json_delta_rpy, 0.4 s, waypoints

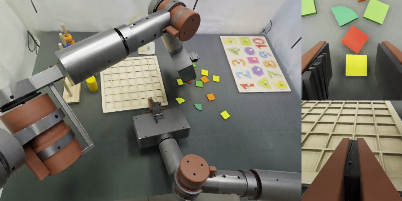R 470 91 28, 92 15 -37, 17 -99 0, 0. L 574 -33 59, 8 -44 -90, -98 -20 1, 32. Camera 205 163 564, 46 -12 -88, -8 -99 9

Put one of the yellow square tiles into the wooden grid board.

{"right": {"position": {"x": -0.8, "y": -1.1, "z": -2.0}, "rotation": {"roll": -0.4, "pitch": 0.7, "yaw": 0.0}}, "left": {"position": {"x": -0.2, "y": 1.1, "z": -4.1}, "rotation": {"roll": 0.2, "pitch": 0.0, "yaw": -0.1}, "grip": 0.43}}
